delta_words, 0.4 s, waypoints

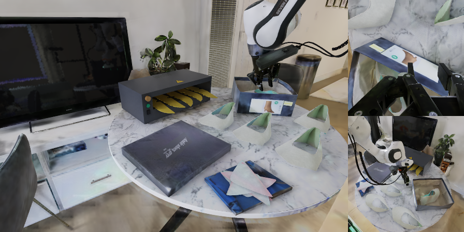R 410 268 815, 37 92 12, -92 38 -11, 40. Camera 445, -1 45 89, 100 2 0

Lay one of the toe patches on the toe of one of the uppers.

R left 36 up 4 near 66 tipnear 2 cw 5 tipleft 4 open 1
